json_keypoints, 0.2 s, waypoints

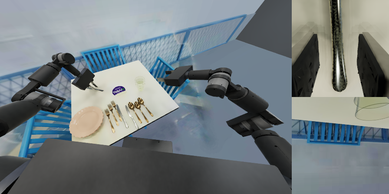R 597 -66 231, 51 68 -53, -80 60 0, 86. L 604 529 35, 11 -19 -98, 97 -18 15, 24. Base. Head 6 54. Camera 152 8 609, 56 6 -82, 10 -99 0
{"right": {"points": [535.1, -147.4, 294.6, 638.8, -98.4, 230.9, 554.4, -34.2, 231.1]}, "left": {"points": [590.0, 551.6, 152.3, 625.0, 524.6, 38.5, 582.0, 532.7, 32.0]}, "base": [0.0, 0.0, 0.000], "head": [0.100, 0.950]}

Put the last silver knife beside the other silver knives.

{"right": {"points": [535.1, -147.5, 294.6, 638.8, -98.4, 230.9, 554.4, -34.3, 231.1]}, "left": {"points": [590.3, 570.1, 148.6, 625.2, 543.9, 34.6, 581.2, 549.9, 28.6]}}
